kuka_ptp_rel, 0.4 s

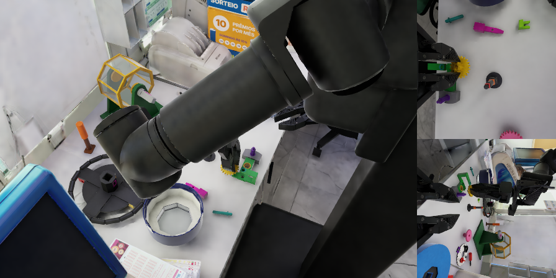R joints 21 -33 52 -42 5 -81 -20, 88 -142 73, 71 68 -17, 69 -72 0, 25. L joints -55 34 -110 -114 139 -3 71, 163 48 46, -17 1 -99, 1 -100 -1, 22. Camera -21 596 847, 27 -58 -77, -90 -43 0

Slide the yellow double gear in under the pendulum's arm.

L: PTP_REL {A1 0.98, A2 -0.14, A3 -0.69, A4 -0.13, A5 -1.12, A6 -0.93, A7 -0.27}
L: GRIP(11.2)
